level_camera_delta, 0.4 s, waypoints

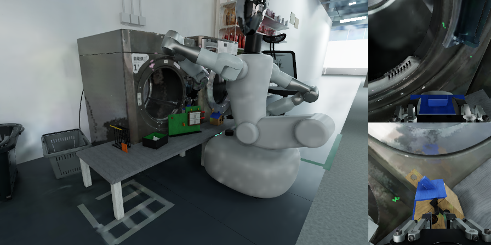R 389 446 1636, -84 26 47, 51 68 54, 22. L 39 307 1515, -28 78 56, 90 0 44, 54. Camera 758, 0 29 96, 100 -1 0

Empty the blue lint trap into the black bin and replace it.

R507497497500501500501 L499509506500501500500
